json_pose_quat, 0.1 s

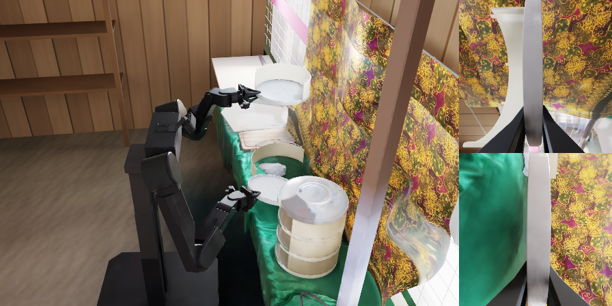R 492 93 100, 74 63 -23, 18 15 97, 17. L 503 409 448, 97 24 0, 0 0 -100, 17. Base. Camera 337 -1465 1397, 1 83 -56, 100 -2 0
{"right": {"position": [0.492, 0.093, 0.100], "rotation": [0.262, 0.331, 0.711, 0.563], "gripper": 0.017}, "left": {"position": [0.503, 0.409, 0.448], "rotation": [0.558, -0.556, 0.437, -0.435], "gripper": 0.017}, "base": [0.000, 0.000, 0.000]}

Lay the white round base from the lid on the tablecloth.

{"right": {"position": [0.491, 0.094, 0.105], "rotation": [0.264, 0.326, 0.705, 0.572], "gripper": 0.000}, "left": {"rotation": [0.557, -0.556, 0.437, -0.435], "gripper": 0.000}}
